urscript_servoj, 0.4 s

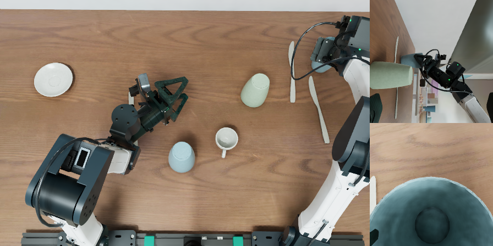R joints -16 127 96 -21 0 1, 547 -411 86, 60 -18 -78, -29 -96 0, 76. L joints -20 105 30 75 30 -91, 379 32 167, 66 -75 -1, 1 0 100, 92. Camera 28 35 899, 34 -1 -94, 0 -100 1
servoj([-0.2771, 2.2097, 1.6749, -0.3589, -0.0061, 0.0119]) # right
rq_move(42) # right
servoj([-0.3555, 1.8353, 0.5216, 1.3109, 0.5183, -1.5877]) # left
rq_move(0) # left

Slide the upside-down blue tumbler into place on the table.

servoj([-0.2776, 2.1789, 1.6837, -0.3784, -0.0069, 0.0101]) # right
rq_move(61) # right
